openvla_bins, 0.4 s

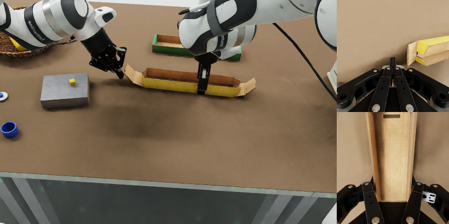R 102 -81 1030, -4 67 75, -13 74 -66, 54. L -148 -117 1027, 42 64 65, 90 -19 -39, 0. Camera 721, 4 -66 -75

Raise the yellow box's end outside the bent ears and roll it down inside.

128 128 128 128 128 128 139 144 125 122 128 127 128 81
